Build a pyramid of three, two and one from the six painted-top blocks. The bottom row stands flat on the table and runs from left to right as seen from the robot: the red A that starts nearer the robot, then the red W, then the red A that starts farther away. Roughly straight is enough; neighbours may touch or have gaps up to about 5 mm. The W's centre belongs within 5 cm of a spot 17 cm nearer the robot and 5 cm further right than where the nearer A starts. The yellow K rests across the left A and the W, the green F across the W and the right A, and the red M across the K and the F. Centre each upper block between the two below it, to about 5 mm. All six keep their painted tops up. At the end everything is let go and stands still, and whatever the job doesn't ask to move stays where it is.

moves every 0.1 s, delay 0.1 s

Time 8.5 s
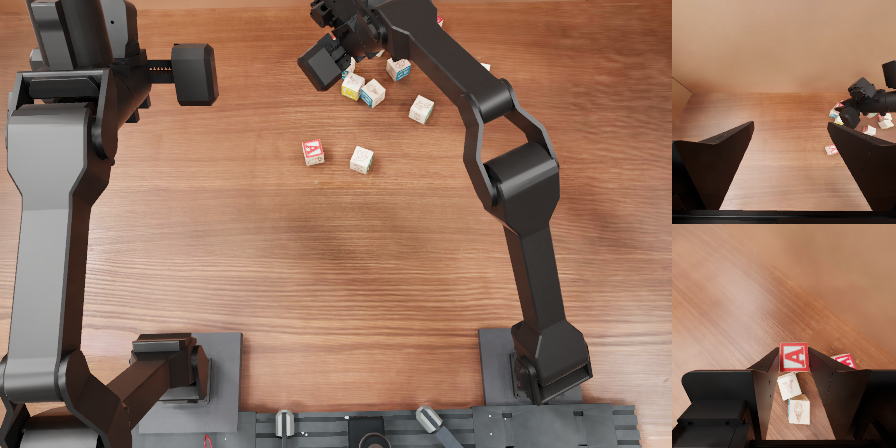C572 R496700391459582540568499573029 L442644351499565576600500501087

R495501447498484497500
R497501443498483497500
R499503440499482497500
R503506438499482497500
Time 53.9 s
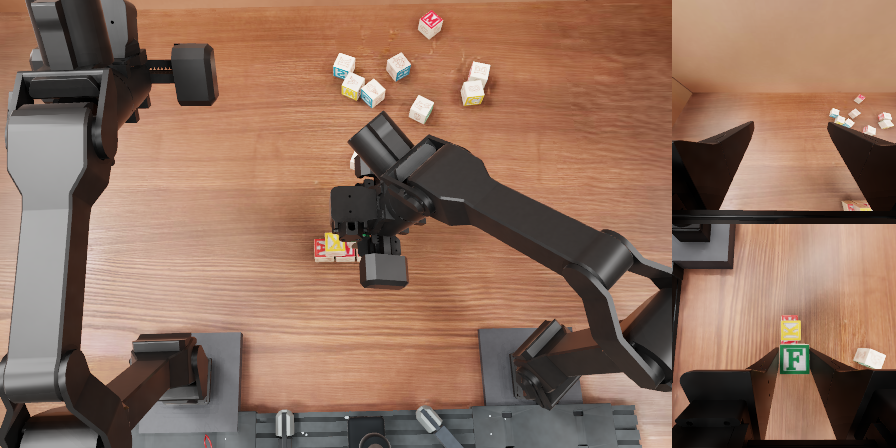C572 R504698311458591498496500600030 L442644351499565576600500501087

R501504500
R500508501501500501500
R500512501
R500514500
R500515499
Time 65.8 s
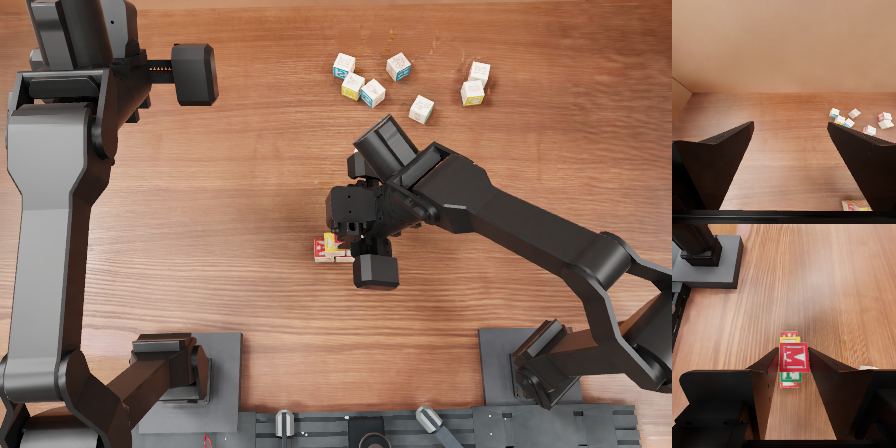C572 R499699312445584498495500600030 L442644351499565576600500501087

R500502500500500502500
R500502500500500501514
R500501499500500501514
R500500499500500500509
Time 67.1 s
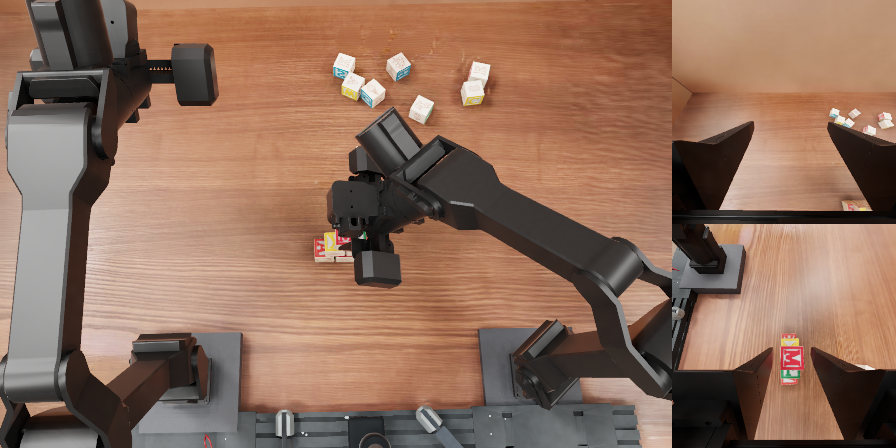C572 R499694311445583498496500600044 L442644351499565576600500501087

R532470500501500496500
R539470500501500496500
R541470500500500497500
R524481500
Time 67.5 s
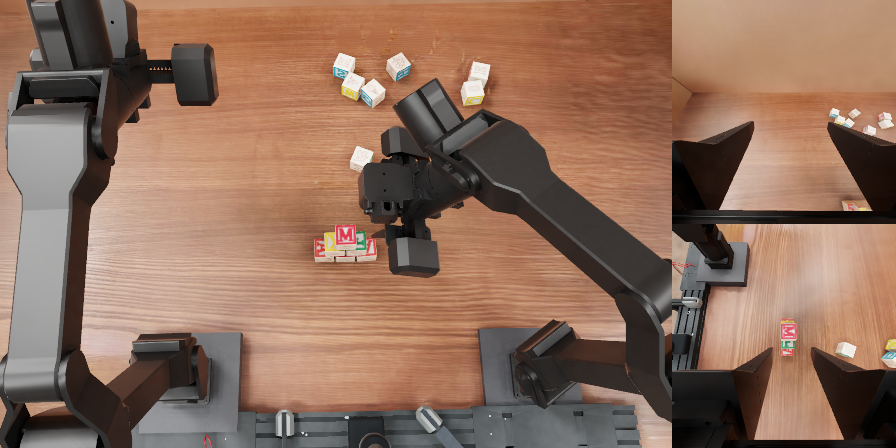C572 R512681312450587498496500600044 L442644351499565576600500501087

R507494500
hold
hold
hold
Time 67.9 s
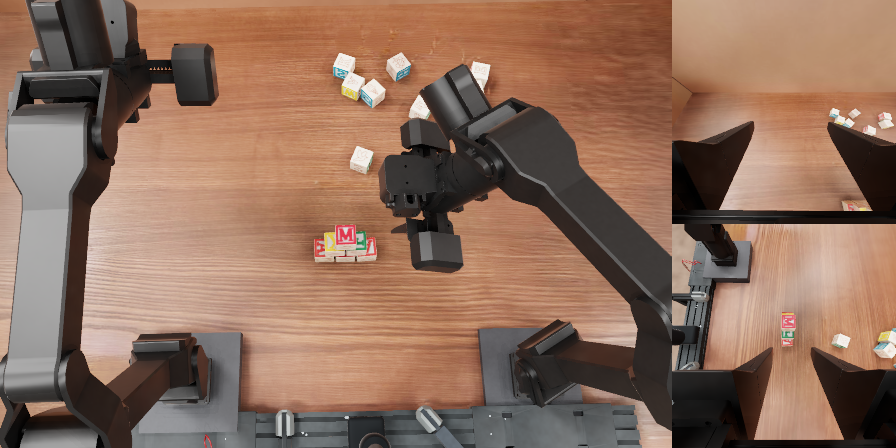C572 R516677312451587498496500600044 L442644351499565576600500501087

hold
hold
hold
hold
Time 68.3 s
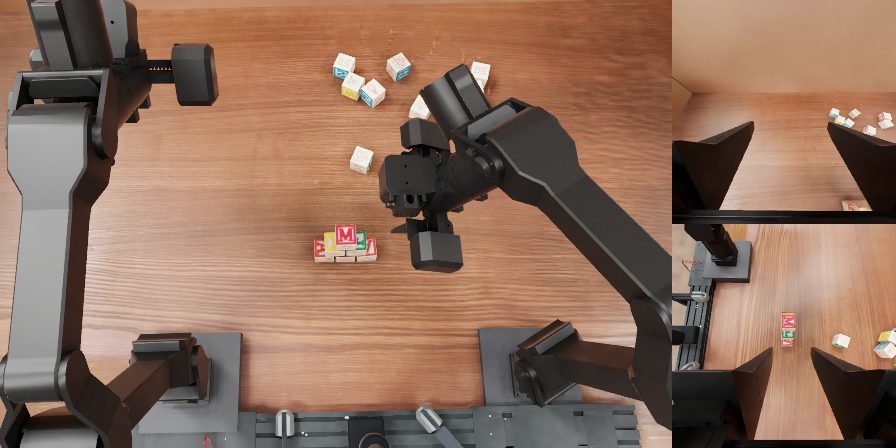C572 R516678312451587498496500600044 L442644351499565576600500501087

hold
hold
hold
hold
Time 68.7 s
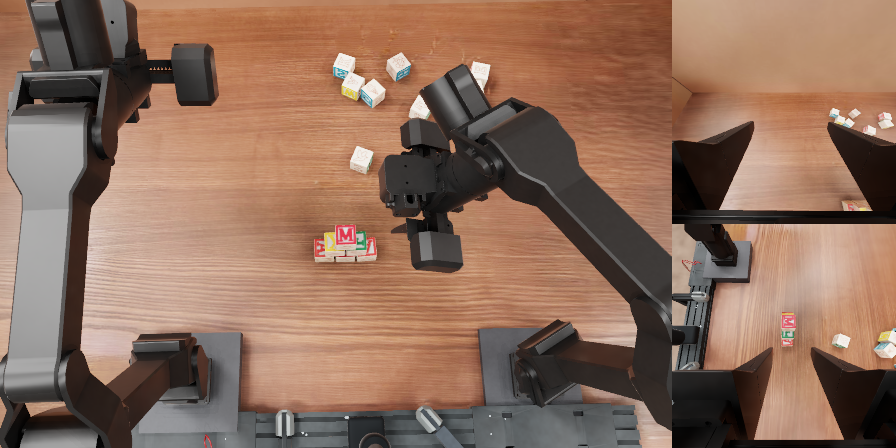C572 R516678312451587498496500600044 L442644351499565576600500501087

hold
hold
hold
hold
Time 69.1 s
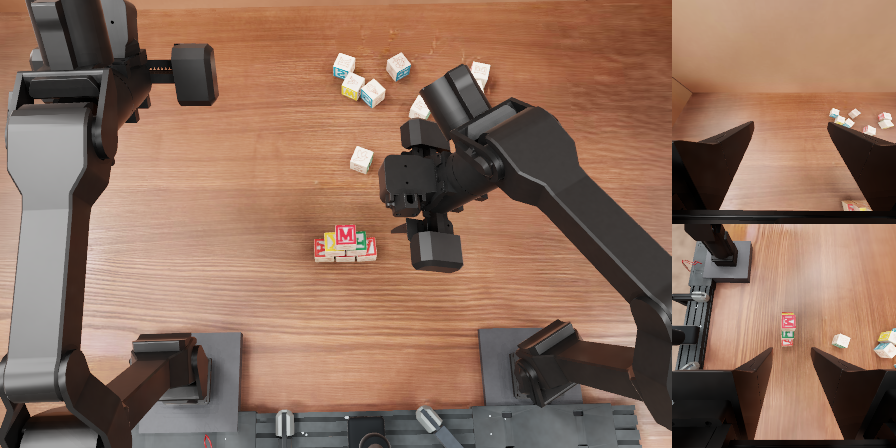C572 R516678312451587498496500600044 L442644351499565576600500501087

done
